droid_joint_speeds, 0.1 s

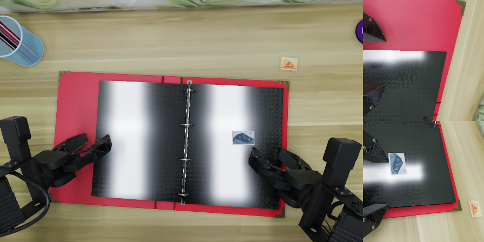R joints 34 -31 -3 -136 -82 51 -40, 273 -177 37, 45 30 -84, -6 -93 -36, 71. L joints 26 37 11 -125 79 62 20, 306 221 32, 43 -40 -81, -5 -90 42, 70. Camera 308 -8 720, 6 4 -100, 0 -100 -4

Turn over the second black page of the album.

[0.01, -0.01, -0.01, 0.00, 0.00, 0.00, 0.01, 0.35, 0.01, 0.00, 0.00, -0.01, 0.00, -0.01, 0.00, 0.35]
